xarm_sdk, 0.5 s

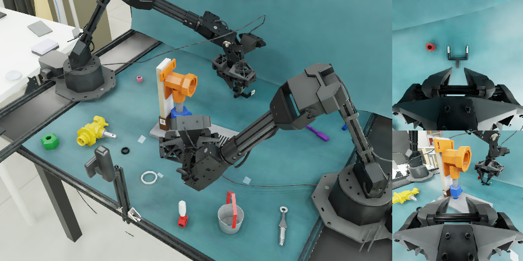R -83 -13 112, 76 63 -16, 64 -77 1, 47. L 232 2 47, 25 -6 -97, -21 -98 1, 34. Camera -682 -439 796, 61 40 -69, 55 -84 0
right.set_servo_cartesian([-82.5, -13.4, 111.9, 177.7, -81.1, 42.2])
right.set_gripper_position(588)
left.set_servo_cartesian([231.6, 1.9, 47.4, 179.6, -15.1, -11.9])
left.set_gripper_position(418)

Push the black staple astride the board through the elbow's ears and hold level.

right.set_servo_cartesian([-82.6, -13.3, 112.0, 177.9, -81.1, 42.0])
right.set_gripper_position(604)
left.set_servo_cartesian([238.3, 0.8, 23.8, 179.7, -15.1, -11.7])
left.set_gripper_position(404)
